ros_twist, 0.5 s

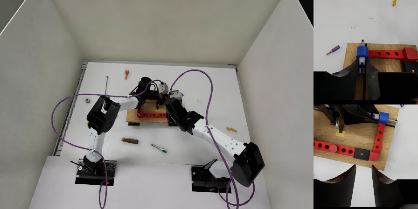R 279 -89 150, 67 18 -72, 24 -97 -1, 31. L 395 -84 101, 6 -98 -21, -100 -6 0, 16. Camera -108 -23 984, 47 2 -88, 5 -100 0

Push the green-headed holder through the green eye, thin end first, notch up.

right_twist: {linear: {x: -0.206, y: 0.023, z: -0.091}, angular: {x: -0.02, y: 0.02, z: 1.05}}
right_gripper: {position: 0.031}
left_twist: {linear: {x: 0.000, y: 0.000, z: 0.000}, angular: {x: 0.00, y: 0.00, z: 0.00}}
left_gripper: {position: 0.000}
